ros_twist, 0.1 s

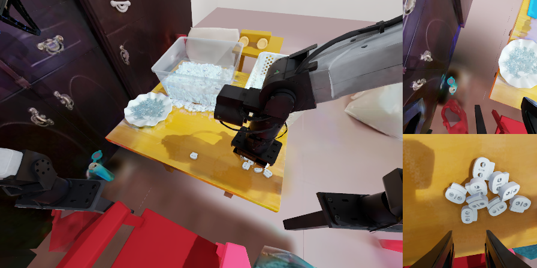R 107 -113 48, -2 -2 -100, -51 -86 3, 34. L 277 450 313, 45 1 -89, 0 -100 -1, 98. Camera -80 -1 425, 59 6 -81, 6 -100 -2

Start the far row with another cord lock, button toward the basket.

right_twist: {linear: {x: -0.003, y: -0.004, z: 0.000}, angular: {x: 0.00, y: 0.00, z: 0.00}}
right_gripper: {position: 0.033}
left_twist: {linear: {x: 0.000, y: 0.000, z: 0.000}, angular: {x: 0.00, y: 0.00, z: 0.00}}
left_gripper: {position: 0.098}
